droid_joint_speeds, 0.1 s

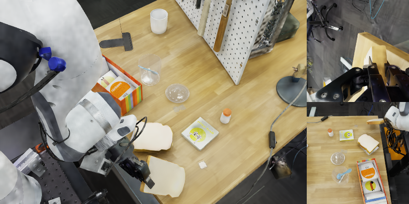R joints -40 18 28 -159 -112 128 78, 328 -182 89, 18 -71 -68, -17 66 -74, 13. Camera 147 -454 944, 35 47 -81, 81 -59 0

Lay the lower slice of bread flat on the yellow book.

[0.10, 0.12, 0.17, 0.40, 0.78, -0.15, -0.51, 1.00]
